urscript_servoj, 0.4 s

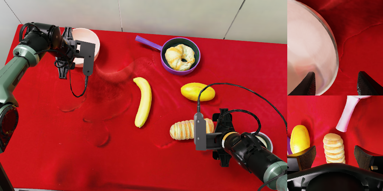R joints 25 82 -28 -22 20 -53, 255 -225 95, 37 4 -93, -92 -7 -38, 82. L joints -5 122 -94 1 55 84, 469 256 116, 20 5 -98, -98 0 -20, 42. Camera 73 -12 863, 35 2 -93, 7 -100 0
servoj([0.4382, 1.4347, -0.4933, -0.3775, 0.3452, -0.9245]) # right
rq_move(47) # right
servoj([-0.0922, 2.1268, -1.6368, 0.0144, 0.9550, 1.4593]) # left
rq_move(147) # left

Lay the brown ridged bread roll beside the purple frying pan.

servoj([0.4628, 1.6123, -0.7513, -0.0901, 0.5889, -1.2580]) # right
rq_move(45) # right
servoj([-0.0947, 2.1270, -1.6402, 0.0136, 0.9570, 1.4597]) # left
rq_move(149) # left
